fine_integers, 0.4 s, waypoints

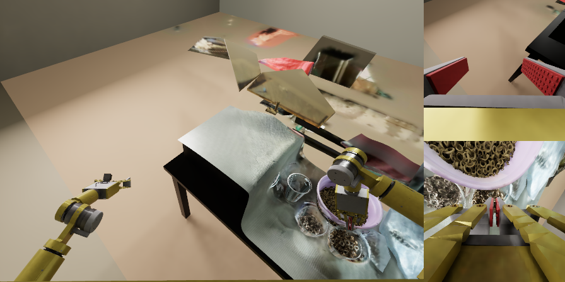R 344 -528 145, -23 -32 -92, -45 -80 40, 4. L 564 422 127, 73 1 -68, 0 -100 -2, 83. Base. Camera 60 0 927, 68 0 -73, -1 -100 0
34422,-52796,14488,26614,-7009,-2006,381,56383,42205,12668,-28695,96,-12435,8300,0,0,0

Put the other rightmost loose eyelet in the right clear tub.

32546,-52597,8515,25249,-4989,-1484,0,56379,42209,12666,-28690,83,-12454,8300,0,0,5
